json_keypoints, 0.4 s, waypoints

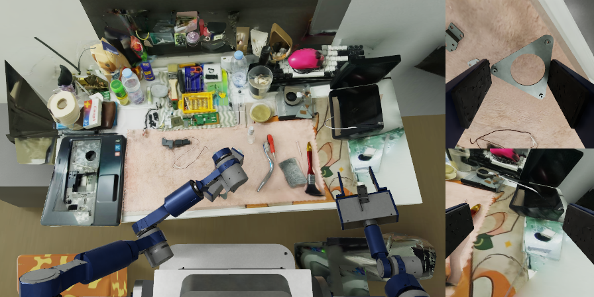R 386 -395 137, 93 1 -37, 11 -96 26, 86. L 371 18 54, -1 0 -100, -79 62 0, 55. Camera 57 19 1264, 35 0 -94, 0 -100 0
{"right": {"points": [274.5, -395.3, 182.0, 380.0, -343.8, 123.4, 391.7, -445.5, 151.1]}, "left": {"points": [371.2, 18.0, 174.4, 340.9, 40.9, 54.5, 400.2, -5.5, 54.3]}}

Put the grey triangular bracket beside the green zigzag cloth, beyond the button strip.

{"right": {"points": [274.5, -395.2, 182.0, 379.9, -343.6, 123.4, 391.7, -445.3, 150.9]}, "left": {"points": [413.5, 27.0, 167.3, 382.9, 33.1, 46.2, 450.9, 16.0, 48.5]}}
